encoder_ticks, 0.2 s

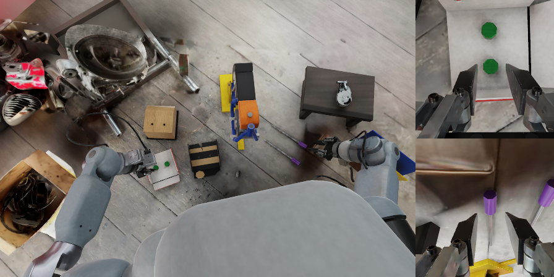R joints -83 71 63 78 149 0 68, 258 -436 57, 36 33 -87, -67 74 0, 30. L joints 64 -50 -2 -87 24 16 60, 316 206 63, 3 -34 -94, -100 -10 0, 30. Camera 102 32 1203, 24 -5 -97, -22 -98 0
1109,2850,2762,2937,3740,2048,2826,30,2776,1481,2023,1055,2321,2226,2730,30

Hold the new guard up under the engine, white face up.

1109,2850,2762,2937,3740,2048,2826,31,2876,1528,1983,978,2300,2196,2654,31
